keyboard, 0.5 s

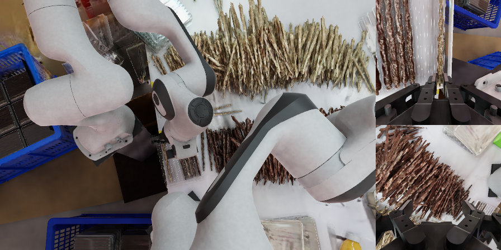R 279 685 69, 1 100 -3, -77 -1 -64, 85. L -82 957 128, -35 93 -9, -91 -36 -23, 10. Camera 994, 0 98 19, 100 0 0

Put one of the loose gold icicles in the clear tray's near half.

L> z15
